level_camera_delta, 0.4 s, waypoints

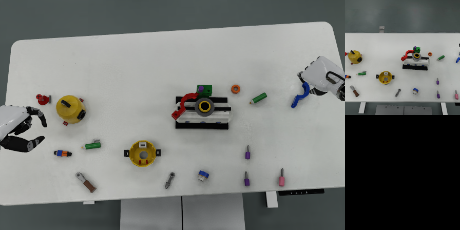R 408 863 363, -11 99 -2, -51 -3 86, 29, tips -42 125 188, -45 173 205, -49 122 151, -69 128 142, -89 134 133. L -320 740 190, 65 76 -1, 11 -9 99, 22, tips 37 99 198, 41 157 210, 44 111 155, 65 115 148, 87 119 142. Camera 959, 0 95 30, 100 0 0

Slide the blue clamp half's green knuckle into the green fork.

R522557501503497490506t500500500i500500500 L500500500500500500503
